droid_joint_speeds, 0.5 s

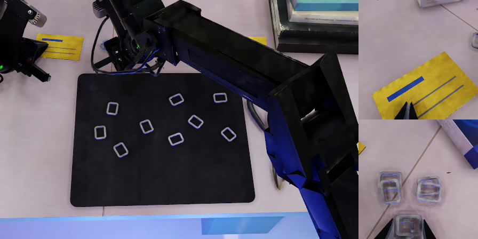R joints 34 140 115 -30 4 1, 501 34 19, 47 27 -84, 51 -86 1, 24. L joints -3 123 69 14 28 25, 519 194 11, 63 -51 -59, -64 -77 -2, 0. Camera 4 -7 703, 46 -7 -89, -4 -100 5

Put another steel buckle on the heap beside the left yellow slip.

[0.00, 0.00, 0.01, -0.02, -0.01, 0.00, 1.00, 0.00, 0.00, 0.00, 0.01, 0.01, -0.01, 1.00]
